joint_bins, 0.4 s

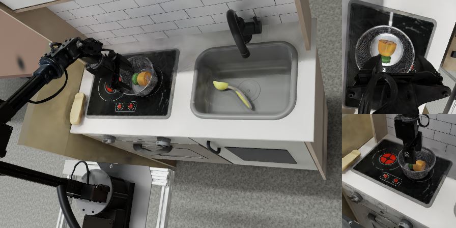R joints -3 3 28 -6 60 -101, 276 -31 92, -4 -13 -99, -98 -19 6, 55. Camera -17 -503 700, 27 46 -84, 11 -89 -45

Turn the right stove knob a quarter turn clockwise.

145 106 156 96 135 107 254
